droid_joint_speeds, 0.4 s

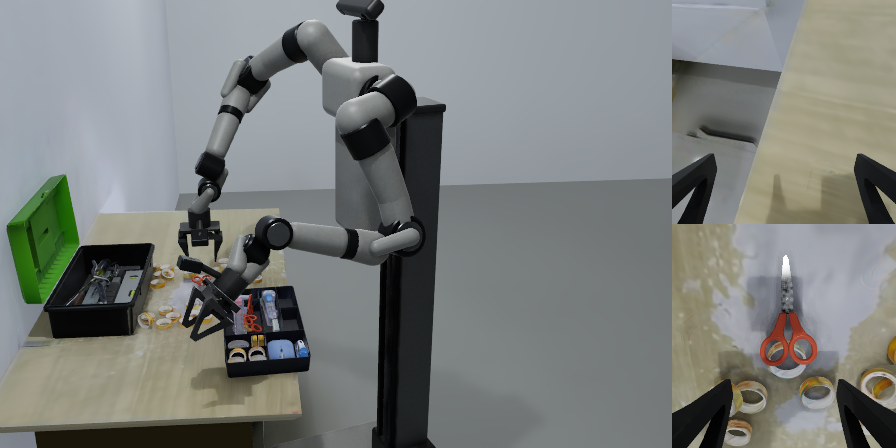R joints -50 54 -85 -98 14 41 -29, 379 -249 76, 1 0 -100, 98 -22 1, 66. L joints 21 20 5 -132 3 59 -2, 512 271 151, 74 10 -66, -2 -98 -18, 89. Torso joints 702. Base. Camera 750 1572 836, -36 -87 -34, -92 38 0

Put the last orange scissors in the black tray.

[0.08, -0.05, 0.03, 0.13, -0.04, -0.07, -0.01, 0.26, 0.00, 0.00, 0.00, 0.00, 0.00, 0.00, 0.00, 0.01, 0.000, 0.000, 0.000, 0.000]
